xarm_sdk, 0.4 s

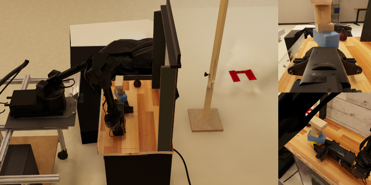R 248 23 19, 7 99 -8, 100 -7 -2, 30. Camera 248 -1024 966, 5 76 -65, 100 -7 0
arm.set_servo_cartesian([248.0, 23.0, 19.0, -166.5, -85.2, 72.4])
arm.set_gripper_position(490)

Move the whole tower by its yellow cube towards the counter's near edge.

arm.set_servo_cartesian([249.4, 21.0, 10.8, -171.6, -84.5, 77.3])
arm.set_gripper_position(318)
